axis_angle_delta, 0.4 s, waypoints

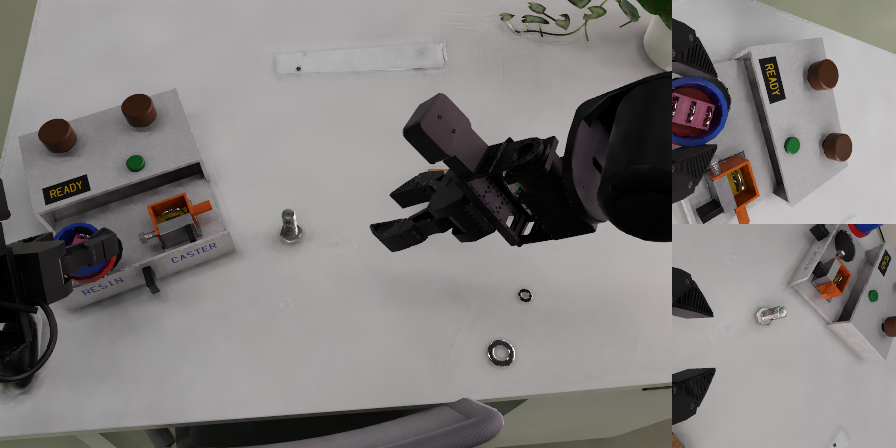R 495 -63 122, 33 48 -81, 82 -58 0, 49. L 495 337 114, 64 1 -77, 1 -100 0, 62. Camera 147 37 767, 47 -4 -88, -8 -100 0

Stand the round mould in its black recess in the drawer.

right position: 0.0 0.0 0.0; gripper: 5.0
left position: 0.2 1.2 0.1; rotation: -0.03 -0.18 0.98 1.6; gripper: 2.1
